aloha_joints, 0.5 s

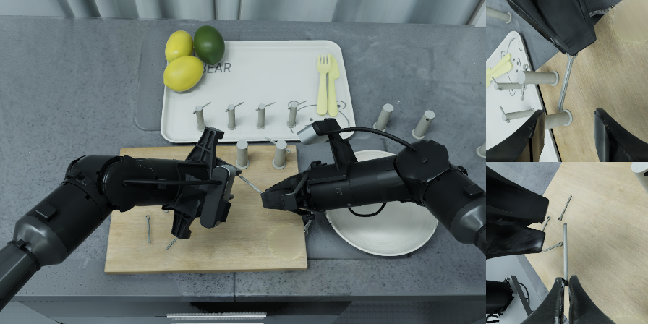R joints 20 92 -63 66 57 -49, 294 -19 118, 9 83 -55, 58 -49 -65, 3. L joints -29 82 -65 -30 39 108, 310 45 130, 40 -57 -72, -72 29 -63, 31. Camera 5 11 705, 51 2 -86, 3 -100 -1
[-0.506, 1.437, -1.134, -0.525, 0.675, 1.876, 0.31, 0.349, 1.602, -1.099, 1.146, 0.988, -0.847, 0.03]

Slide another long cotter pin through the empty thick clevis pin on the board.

[-0.359, 1.575, -1.144, -0.877, 0.771, 1.886, 0.33, 0.422, 1.568, -1.069, 0.882, 0.743, -0.810, 0.00]
